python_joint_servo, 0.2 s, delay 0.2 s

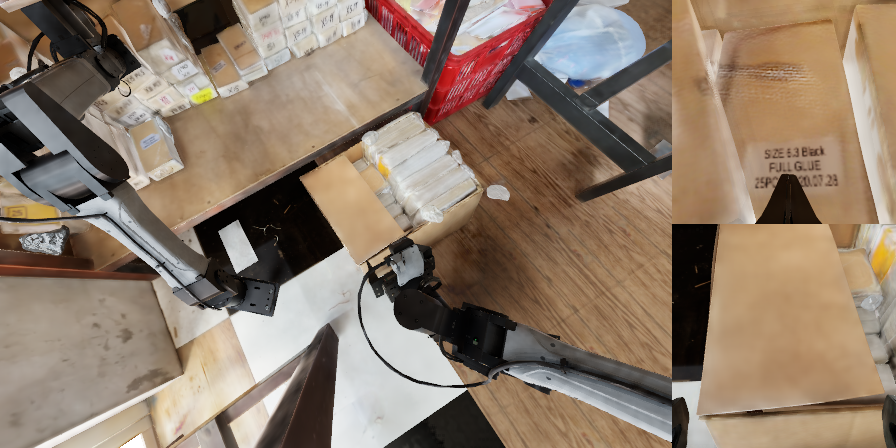R joints 79 79 19 17 33 26, 148 -40 264, 65 50 -57, 61 -79 1, 97. L joints 35 128 107 -2 -8 -4, 523 712 405, 66 63 -41, 69 -72 1, 0. Camera 68 25 777, 25 13 -96, 17 -98 -9
right.servo_j([1.382, 1.384, 0.336, 0.302, 0.578, 0.453])
right.gripper.move(0.097)
left.servo_j([0.608, 2.241, 1.860, -0.040, -0.138, -0.072])
left.gripper.move(0.000)

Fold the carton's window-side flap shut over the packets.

right.gripper.move(0.098)
left.servo_j([0.681, 2.149, 1.718, 0.011, -0.106, -0.047])
